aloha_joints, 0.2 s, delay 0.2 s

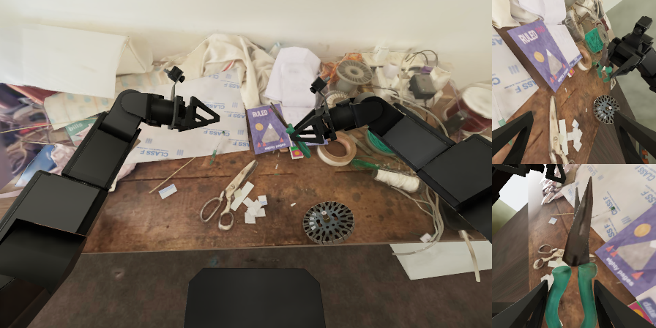R joints -37 28 46 -61 -82 51 58, 563 -94 152, -5 87 -49, 81 -25 -53, 47. L joints 25 -25 -22 75 84 -20 -69, 583 126 180, 17 -88 -45, -49 -47 74, 86. Torso joints 11. Base. Camera 218 27 600, 49 1 -87, 1 -100 -1
[0.441, -0.439, -0.377, 1.316, 1.466, -0.350, -1.209, 0.86, -0.648, 0.495, 0.796, -1.070, -1.440, 0.882, 1.020, 0.47, 0.011, 0.000, 0.000, 0.000]

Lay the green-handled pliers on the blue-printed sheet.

[0.420, -0.364, -0.346, 1.174, 1.651, -0.514, -1.230, 0.85, -0.612, 0.428, 0.755, -1.014, -1.597, 0.822, 0.978, 0.41, 0.011, 0.000, 0.000, 0.000]
